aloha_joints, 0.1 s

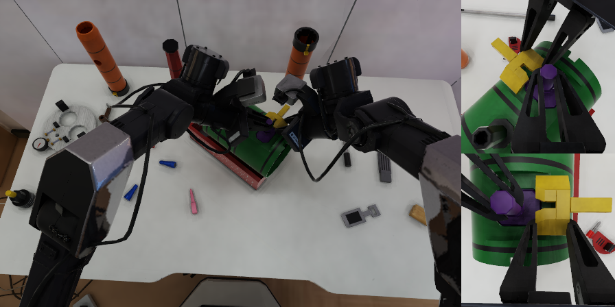R joints 22 131 -97 25 18 -24, 454 -92 163, 37 47 -80, 79 -62 0, 27. L joints -29 143 -117 18 -44 34, 441 -49 193, 10 -85 -52, -99 -12 0, 13. Camera 146 11 729, 39 1 -92, 4 -100 0
[-0.506, 2.500, -2.033, 0.317, -0.775, 0.598, 0.13, 0.386, 2.289, -1.697, 0.429, 0.315, -0.422, 0.28]

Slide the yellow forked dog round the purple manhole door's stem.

[-0.506, 2.500, -2.033, 0.317, -0.775, 0.598, 0.00, 0.395, 2.273, -1.657, 0.401, 0.309, -0.415, 0.00]
